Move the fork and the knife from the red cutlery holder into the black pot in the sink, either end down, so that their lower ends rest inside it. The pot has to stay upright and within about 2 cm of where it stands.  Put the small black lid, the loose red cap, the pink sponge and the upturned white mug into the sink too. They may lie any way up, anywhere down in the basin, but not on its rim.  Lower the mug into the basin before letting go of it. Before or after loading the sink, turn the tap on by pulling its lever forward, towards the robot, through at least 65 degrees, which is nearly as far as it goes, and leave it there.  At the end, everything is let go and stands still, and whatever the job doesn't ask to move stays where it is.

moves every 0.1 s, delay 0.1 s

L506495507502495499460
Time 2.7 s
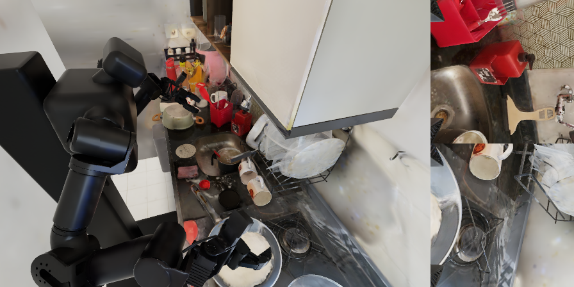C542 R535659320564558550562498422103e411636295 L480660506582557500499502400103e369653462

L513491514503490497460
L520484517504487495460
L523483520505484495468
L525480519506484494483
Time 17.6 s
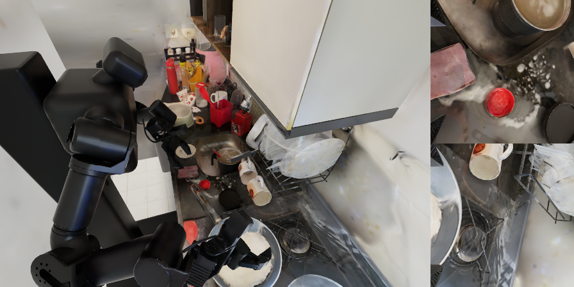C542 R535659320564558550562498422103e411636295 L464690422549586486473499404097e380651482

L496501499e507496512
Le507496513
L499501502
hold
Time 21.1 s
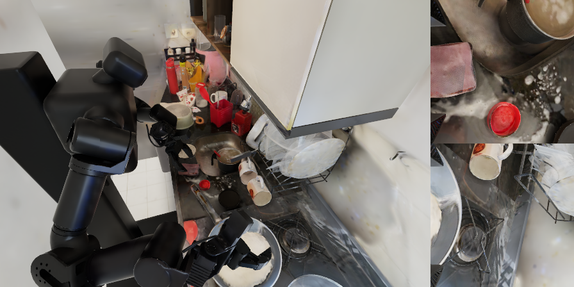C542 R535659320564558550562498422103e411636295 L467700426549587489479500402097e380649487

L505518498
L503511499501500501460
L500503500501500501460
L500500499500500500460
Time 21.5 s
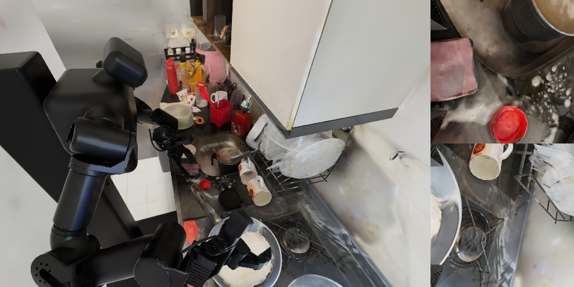C542 R535659320564558550562498422103e411636295 L468706425548587490479500402091e381649487

L501501500500500500477
L500501500500500500485
L499501500500500500485
L500485501500500500485
L500469503
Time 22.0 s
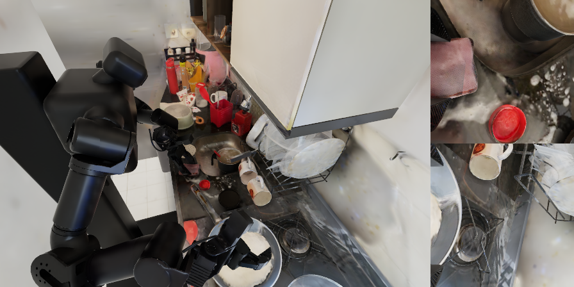C542 R535659320564558550562498422103e411636295 L467705425547588490479500402065e381650486

L505464505
L507467507
L506481504
L505493501
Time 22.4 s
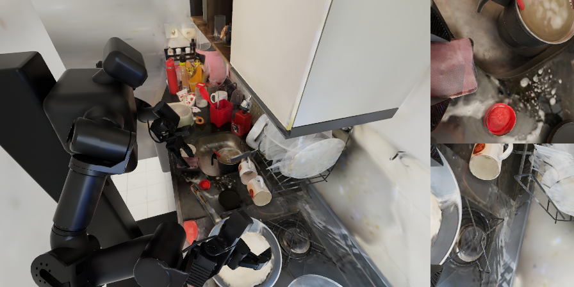C542 R535659320564558550562498422103e411636295 L468693427547588490479500402065e384650485

L501498500
L501498500
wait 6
R499500513498496502472 L506499512
R498499526496492504472 L511498523500501499490
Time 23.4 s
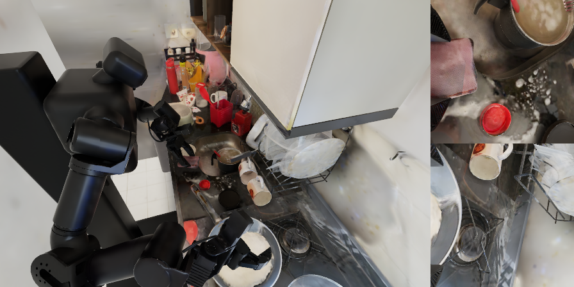C542 R535660321564558550563499422101e412635294 L469692428548587489479499402065e384650486

R499497535495489504477 L515498532
R499497537494488505490 L515498534e509481533
R498497537494488505500 L516498534e509479534
R499496537494488505500 L516499536501501499490
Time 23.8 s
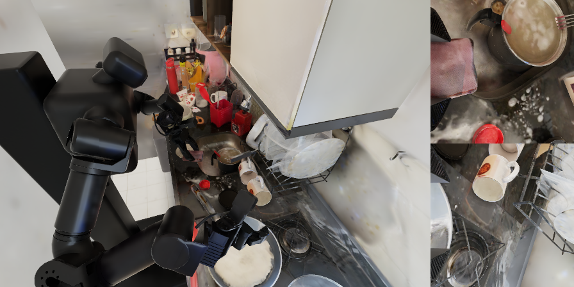C542 R534660334552567554573498432076e421631289 L474691438548587488478499403065e386645496

R499497537494488505500 L516500534
R500496537494488505500 L516503535
R498498536494488505500 L516506533502499501490
R498498535494488504500 L516508533
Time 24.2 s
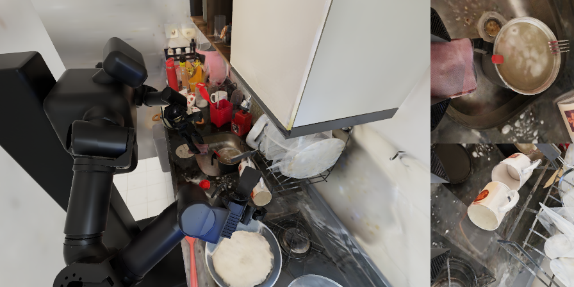C542 R532659349536575556584500446076e436625284 L480691451549586487476499403065e388639504

R496500535494487504500 L516510531501500501490e508484517
R494501534494487503500 L515512531502500502490e509484516
R492503532494487503500 L515515531502500502490
R490505533495486503500 L515516529501499502490
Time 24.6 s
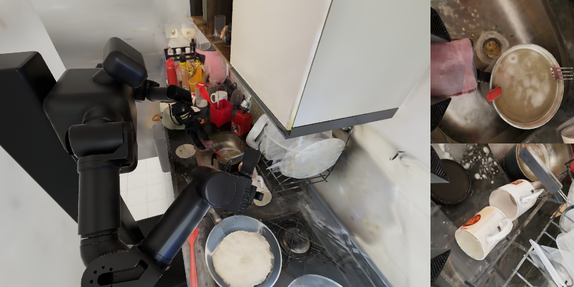C542 R529660363521581554592502462076e451618284 L487695463547588488476500403065e391634510

R487507531495486502500 L512520527501499503490
R485508529495486501500 L512522523
R483510527495486501500 L510526518
R482512526495486501500 L506530514501500502490
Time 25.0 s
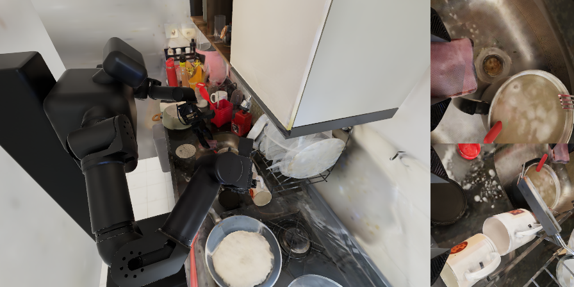C542 R523665375507586551598503481076e462615288 L492704473545589489477500403065e394632511

R479514525496486501500 L501534509
R477514524497487500500 L502533505
R476516521497487500500 L500534502
R474517520498486500500 L499533501
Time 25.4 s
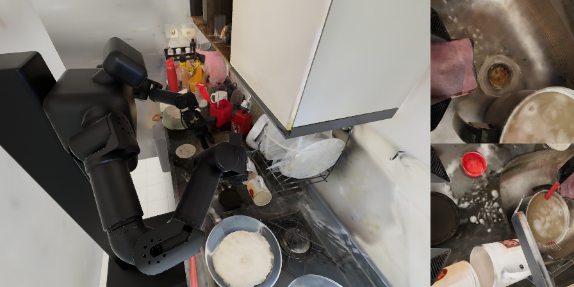C542 R514671384498589546600503499076e468615292 L494717477544589490476501403065e395633510

R474518518498487499500 L499526500
R473519516498488499500 L498520500
R474518514498488499500 L499517500
R475517512499489499500 L499517500
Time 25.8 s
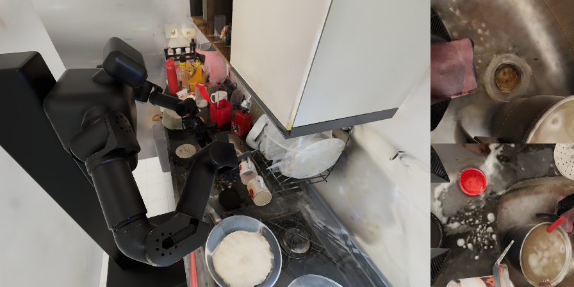C542 R504678391491590542598502517076e469617294 L494726477544589490476501403065e396635508

R479514510499491500500 L499510499499500500516
R482513508499493500500 L499504499499500500516
R485510507499494499500 L497489501500500500512
R487509506499494499500 L494477502500500501505
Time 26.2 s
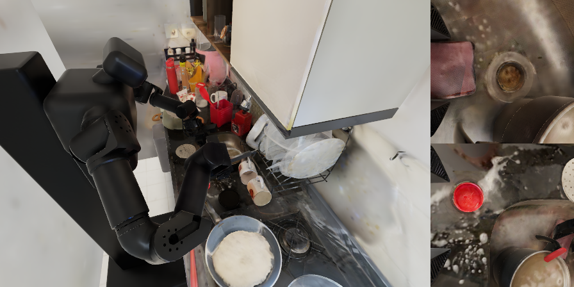C542 R496684394487591539596501529076e470619296 L494728477544589489476500403076e396636508

R490506506500495500500 L494468503e490494505
R492505505500497500500 L493466503e489495504
R495504503 L494472501
R495503503500498500500 L494474502
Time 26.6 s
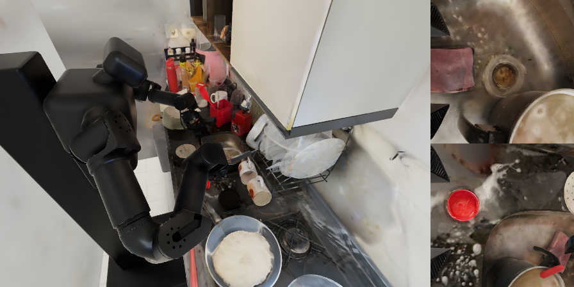C542 R493687396486592538594501534076e470620297 L492717477543590489476500403079e393634510

R496503502500497500500 L494474502
R496502502 L495476503
R498501502 L496485502
R498502502500499499500 L496488502
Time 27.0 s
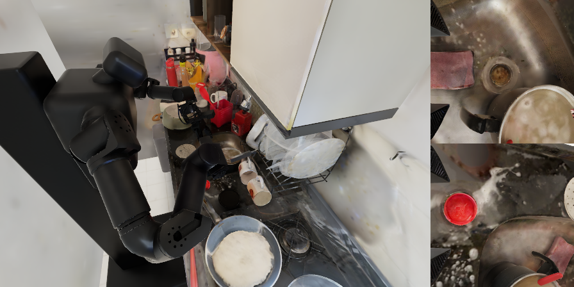C542 R491688397485592537593501537076e470620298 L490705478544589489476500403079e392631512

R497502502 L496489501
R496502502500498500500 L497489502
R497502502 L497492501
R499501501 L498496501
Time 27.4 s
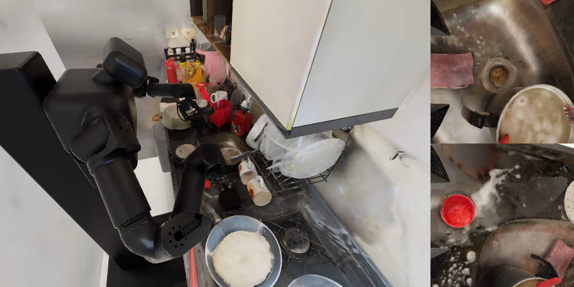C542 R490689397484592537592500538076e470621298 L490700478544589489476500403079e391630513

R498501502499499499500
R497502503499498499500 L498502500e499494505
R495502503 L498502500e499493506
R496502502500498500500 L499501502
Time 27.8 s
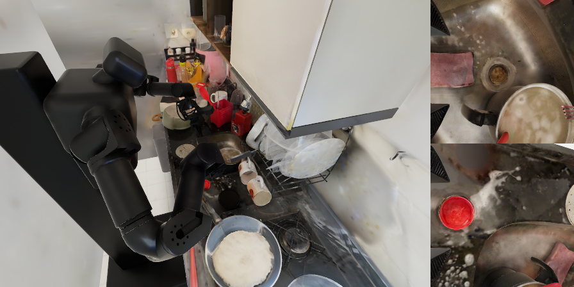C542 R489690398484592535592500540076e471621299 L489700478543589489476500403079e391629514

R496503503
R496503503500498500500
R498502502
hold
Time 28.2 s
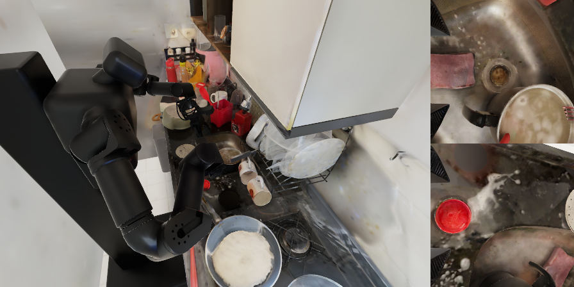C542 R487691399484592535591500542076e471622299 L489700478543590489476500403079e391628514

hold
hold
hold
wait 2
R499513503500499500500 L502491506500496496460
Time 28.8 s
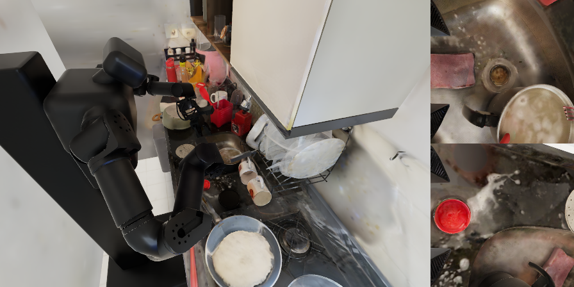C542 R487691399484592535591500542076e471622300 L489700478543590489476500403079e391628515

R498526507500497500500 L505482512499492492460
R495529507 L504477516499489491461
R495526506 L503475518499487490479
R496516503 L500485511499492493491
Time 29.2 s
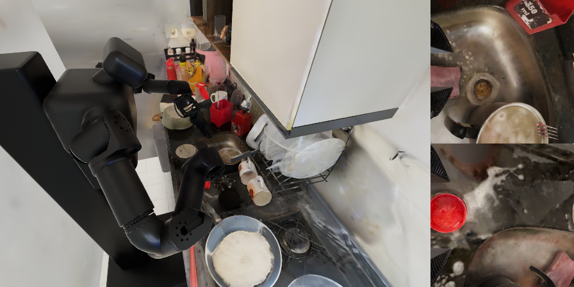C542 R487698401483592535590500545076e470625302 L492693483553584494487501401041e385626516

R496514503 L498486511499492494500
R497516504500499500500 L503477515499488491500
R496512502 L501485510499492494500e484504492
R497505500500500500460 L500487509498492494500e483508489
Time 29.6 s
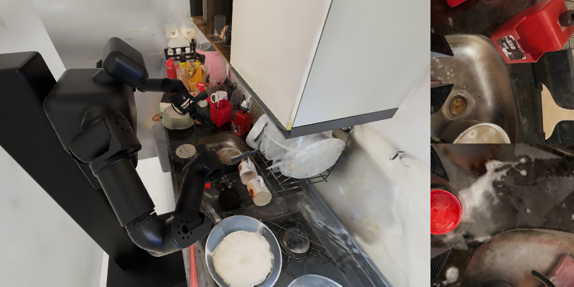C542 R486705403483592535589500545076e470628304 L495683490565576503504501400033e377624515

R499501500500500500460 L505477515498488490500
R498501500500500500468 L503484510499492493500
R499501500500500500482 L501486510499492493500
R499500500500500500482 L505477518499487490500
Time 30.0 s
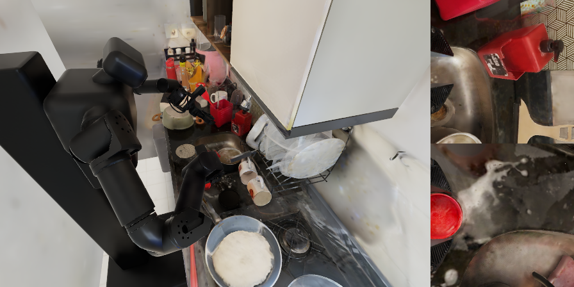C542 R486706403483592534589500545053e469628304 L497675496572568511517498402033e371627511

R499500500500500501482 L502485511499491494500
R499491500 L502486512498491494500
R499481500 L504478522498486492500
R501471503 L504478526498483492500
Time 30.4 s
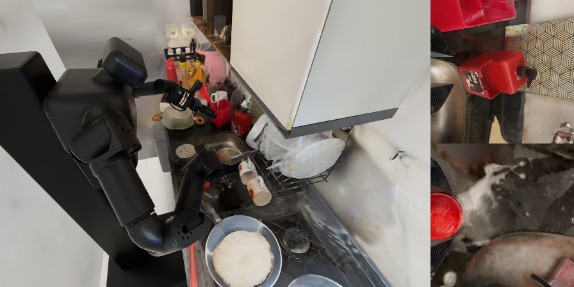C542 R485704403482592534589501546053e470628304 L499667503577560523533494406033e368631506

R502467505 L505479526498483492500e504522479
R502472506 L505480528497483493500e510523480
R502478505 L505482530497482494500
R501488503 L504485533497481495500
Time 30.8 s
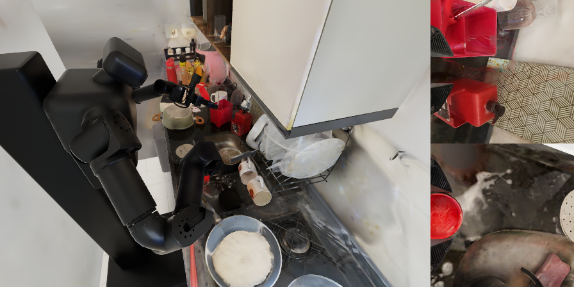C542 R485694404482592534589501545053e472626305 L499660513575554539552488416033e369638499

R502494502 L504489532496482496500
R501498501 L503492531496483498500
R501498501 L503494530496483499500
R501498501 L503494526496485499500
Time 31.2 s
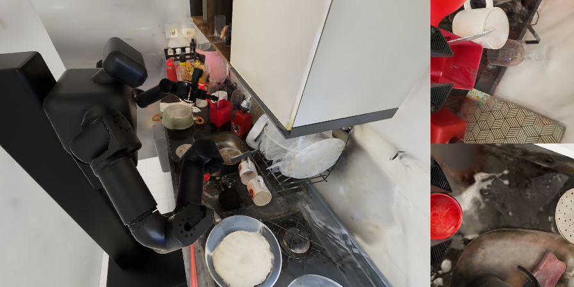C542 R485692405482592534589500545053e473626305 L500656529562554558575482436033e379644495

R501498501 L503495522497488499500
L502496519497490499500e522509490
L502498516498491500500e521509489
L501498514498492499500
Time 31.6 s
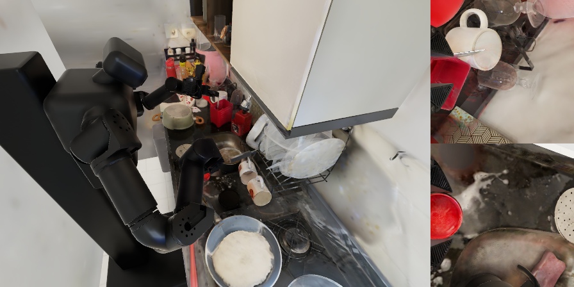C542 R485691405482592534589500545053e473626305 L500655538552556564584480450033e387647493

L501498512498494499500
L500498511499494500500
L501498510499495500500
L501499508499496500500e513505492
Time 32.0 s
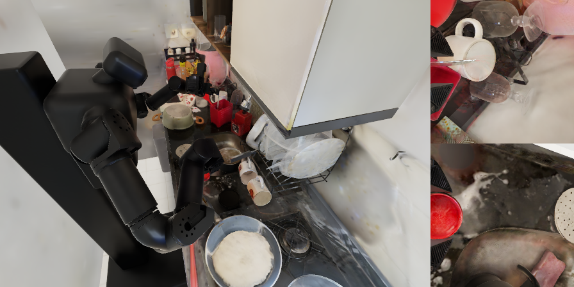C542 R485691405482592534589500545053e473626305 L500654544544558568589479460033e393649491

L500499508499496500500e514505490
L501499504499497499500
L500498504499497499500
L500500505499497500500
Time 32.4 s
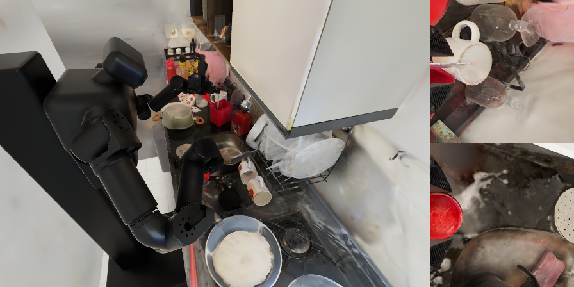C542 R485691405482592534589500545053e473626305 L500654546541559570591478464033e397650488

L500499506
L500499506499497500500e510504491
L499499506499496500500e513505489
L501500504499497499500
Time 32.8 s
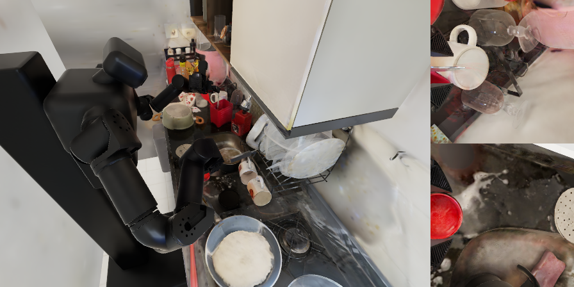C542 R485691405482592534589500545053e473626305 L499654548538560571592479468033e400650487

L500499503
hold
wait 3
R503501502499495498490 L504509507500499501500
R505501505499490496490 L508518515
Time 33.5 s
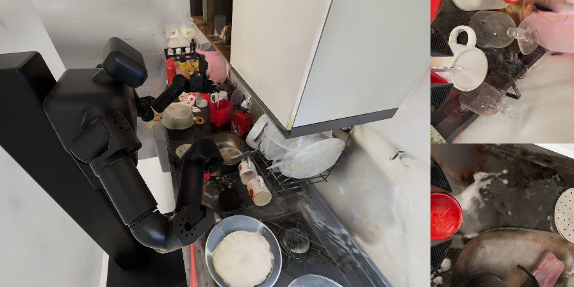C542 R485691405482592534588500547053e473625306 L500655550537560571593478471033e402651486

R508501507498486494490 L509520514
R509502508497483493490 L507517513501499501500e508501497
R510502509498482493490 L506514511e508501496
R510501509498483493490 L506514508
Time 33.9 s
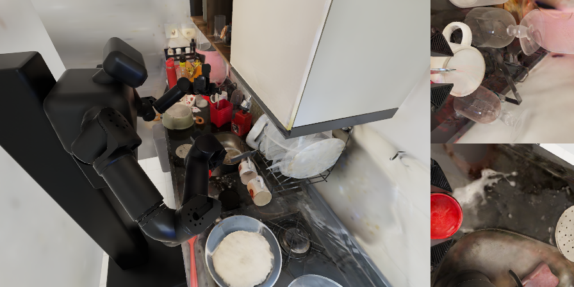C542 R487691409483594528576495565053e478623310 L503662556535559572594479471033e404651486

R510502509497483493490 L503508506499500500467
R508503511497483493490 L501503502499500500467
R507505514497483493490 L500500500500500500478
R505506516498482494490 L500500500500500500494
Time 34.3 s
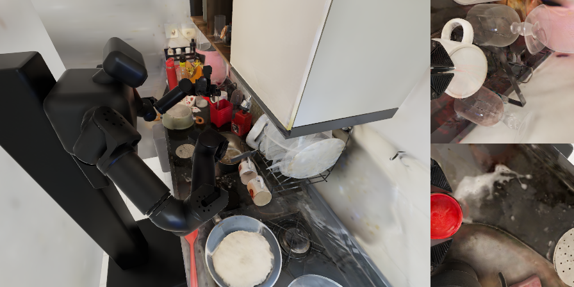C542 R490692413486597520556491582053e484621317 L504664557535560572594479472007e405651486

R502507519498482494490 L496487500506500500494
R501509521497483493490 L493473500511501500494
R497511525497482494490 L493475492515501499494
R496513527497482494490 L493482487518501498494e477507488
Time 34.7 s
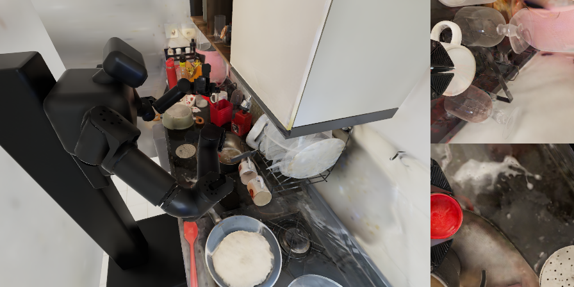C542 R490695422490599514531490594053e488621328 L502657558535551578594481470007e402651486

R496514527497483493490 L496494478518503498494e474508484
R494515527496482494490 L496498477517502497494
R496520522496482494490 L497494476516503497494
R500524518497483493490 L498486477516504498494
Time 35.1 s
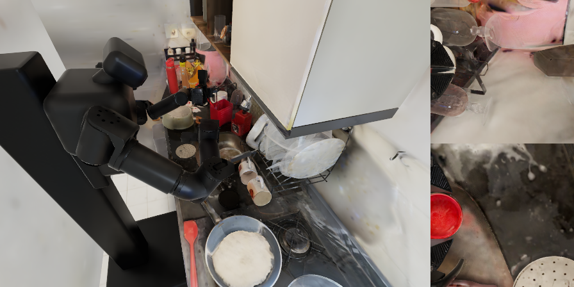C542 R488701433496600508505492600053e490622342 L500650552538526589592486464007e393653482

R502526509497486494490 L500476485510505499494
R503524504497489495490 L502471491504506500494
R504523501497490496490 L502462497504506499494
R502514500498493498490 L501475498503504500494
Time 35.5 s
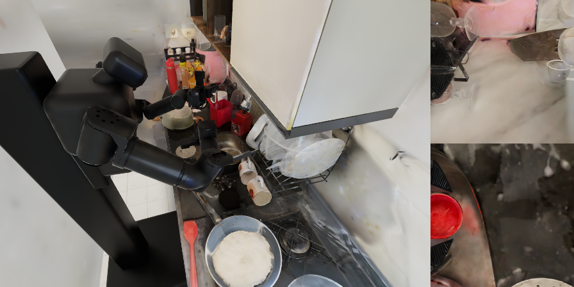C542 R488710437503600504484496599053e490622352 L501640546545514588589489456007e389652483

R503514499498495497490 L501476498502504500494
R504518500498494496490 L502470497502505500494e502498506
R501521499498492497490 L501460499503505499494e505497507
R501513499499495499490 L501474499501503499494
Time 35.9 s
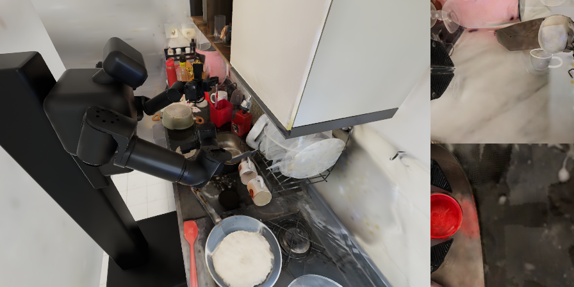C542 R490717437507600502475500597053e489623356 L502629545551512585586491450007e388650487

R501512498499498499490 L501475499502503499494
R501516499499498499490 L502473497502504500494
R498519499 L500478499502502499494
R498519498 L500490501
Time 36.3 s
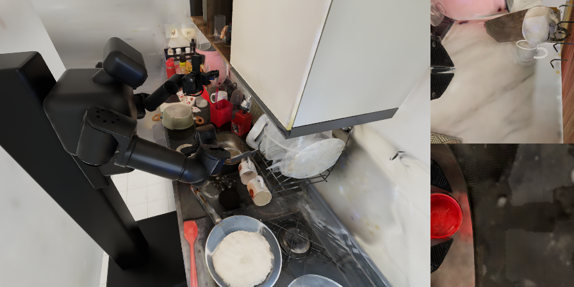C542 R491722438509600502471501596053e488623359 L502619544555510583583492445007e390649490

R498512498500499500514
R498505498500499500511
R498488499500500500508e500503493
R498473498e503499489
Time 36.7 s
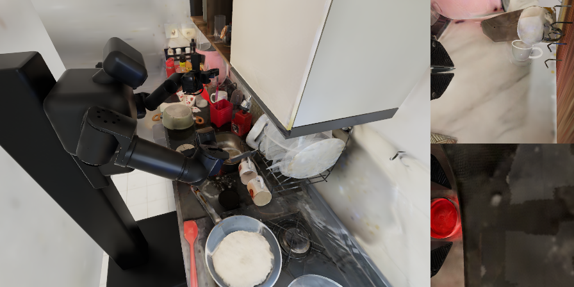C542 R490724437509600501470502595062e487624359 L502618544555509583583492445007e390649490

R498467500
R499465500
R501466501
R502467498500501500500
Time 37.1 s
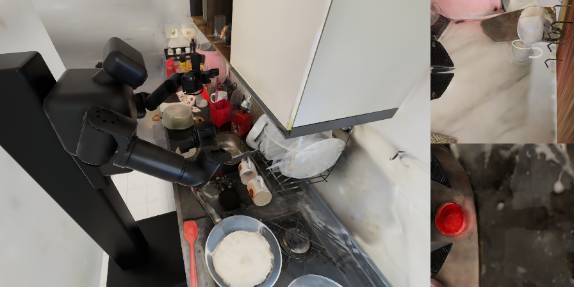C542 R489711437508600501470502595063e489622355 L502618544555509583583492445007e390649491

R502465495
R503467496500502500500
R505469490500505501500
R506471483500508502500
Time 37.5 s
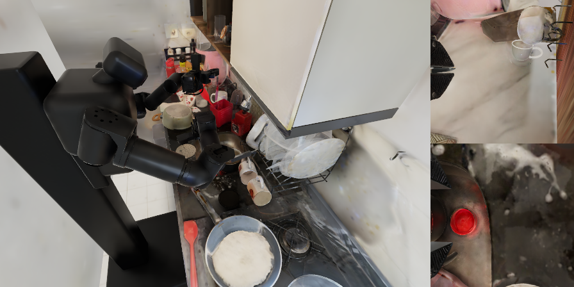C542 R489699436508600500472502596063e492619352 L502618544555509583583492445007e390649491

R507473481500509502500
R507475479499509502500
R508476476499511503500
R509477476499511503500e507481477
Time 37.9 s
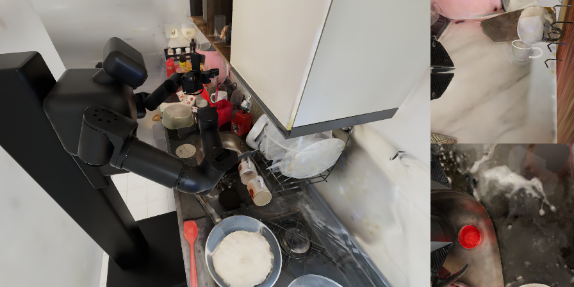C542 R491686427504600498486503599063e494615343 L502618544555509583583492445007e390649491

R508479478499510502500e508477479
R510480480499508500500
R507484482499507501500
R505488486500506501500
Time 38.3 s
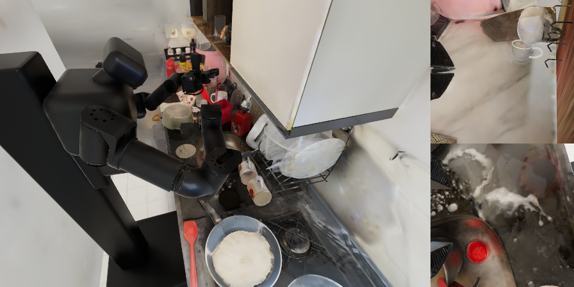C542 R493678418500600496499504600063e496609335 L502618544555509583583492445007e390649491

R504491490500504501500e505481490
R503493491499504501500e506478493
R507493491499503499500
R504495493500502500500
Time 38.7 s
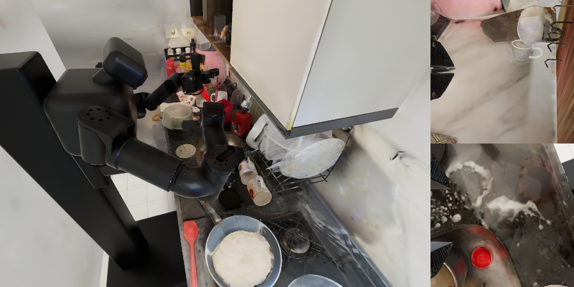C542 R495674414498600496506505600063e497603331 L502618544555509583583492445007e390649491

R502496495500502501500
R502496496500502500500e503485497
R503496495500502500500e504482497
R505496493499502499500
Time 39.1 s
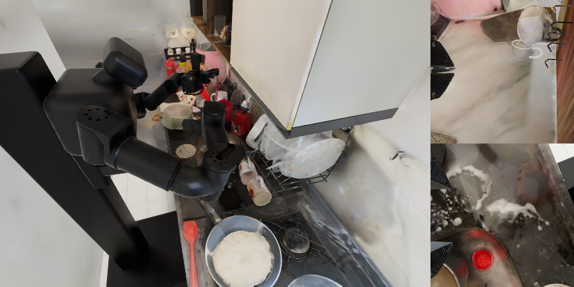C542 R495672413496600496508504600063e498600330 L502618544555509583583492445007e391649491

R504497495
R501499497
R501500498e501494499
Re501494500
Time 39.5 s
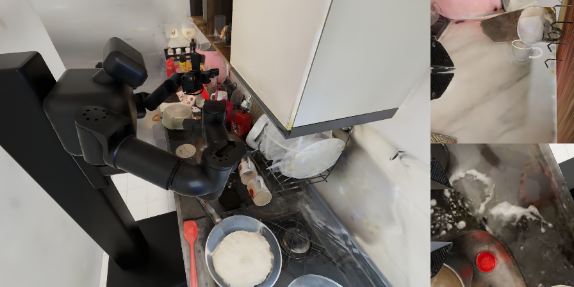C542 R496671411497600495510505599063e498598329 L502618544555509583583492445007e391649491

R502500499
hold
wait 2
R502498487501505503500 L500502486499503501494
R504494474502509505500 L500504473499506501494
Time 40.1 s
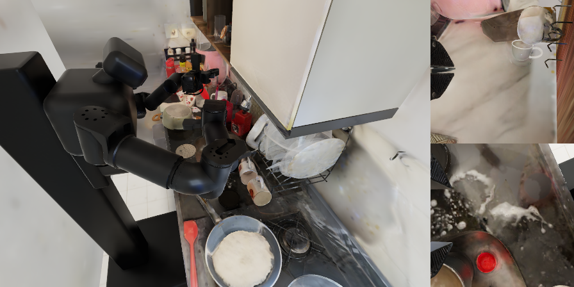C542 R496671410496600495511505599063e498596327 L502618543556510582583492445007e390649490

R508492468503511505500 L501505466499507501494
R506492467503511505500 L501508463498508502494
R506492466503512506500 L501507463498508502494
R506492467503512506500 L500507464498507503494e495506487
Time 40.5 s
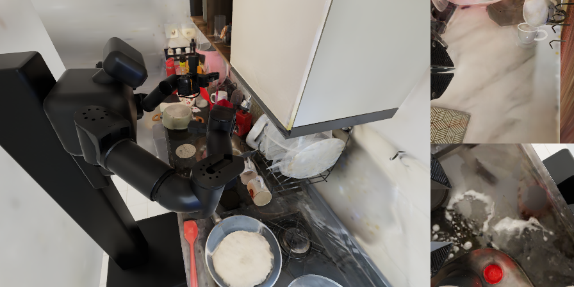C542 R498667398488599501526503597063e493594313 L503619530564512576577492437007e387649489

R509492467503512505500 L501507463498507503494e497506487
R508493467503511505500 L501506463497508501494
R509493466503511506500 L501507463498508502494
R510494466503512506500 L501508463498508502494
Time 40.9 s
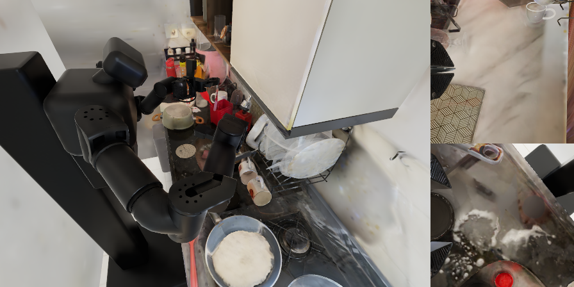C542 R501664384480598508541501591063e485592299 L503621516571516569571493429007e386651485

R512495467503513505500 L503508463498508502494
R511495467503512505500 L504510464498508502494
R512495466503512505500 L506511464498508502494
R514495466502512505500 L506511465498508502494
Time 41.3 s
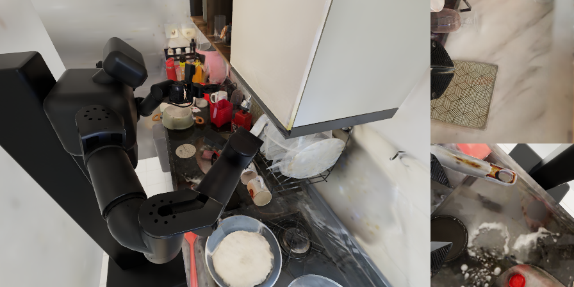C542 R505662372474595515554501584063e477590290 L505624503576519562564493423007e385652483

R515496467502513506500 L508512465498508502494
R514497468502513506500 L509512466499508501494
R515498467502512505500 L511513467499509501494
R515497467502512505500 L512516468498509502494
